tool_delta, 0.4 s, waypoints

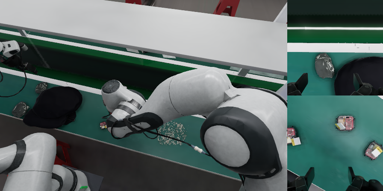R -114 797 367, 2 100 2, 95 -2 31, 69. L -680 679 663, 8 96 28, 97 -1 -26, 89. Camera 869, 0 81 58, 100 0 0

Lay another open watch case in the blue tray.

R553428514503498496501 L499500498500500500501
